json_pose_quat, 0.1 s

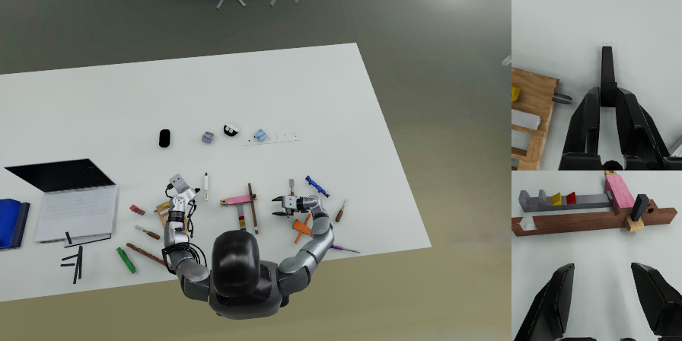R 274 -132 36, 9 89 -46, 100 -9 3, 49. L 374 252 12, 36 25 -90, 58 -82 0, 13. Camera 24 -35 1083, 38 -3 -93, -7 -100 0
{"right": {"position": [0.274, -0.132, 0.036], "rotation": [0.342, -0.622, -0.584, -0.394], "gripper": 0.049}, "left": {"position": [0.374, 0.252, 0.012], "rotation": [0.068, -0.929, -0.294, -0.214], "gripper": 0.013}}

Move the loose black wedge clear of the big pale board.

{"right": {"position": [0.275, -0.132, 0.037], "gripper": 0.050}, "left": {"position": [0.378, 0.249, 0.012], "rotation": [0.067, -0.931, -0.283, -0.220], "gripper": 0.000}}
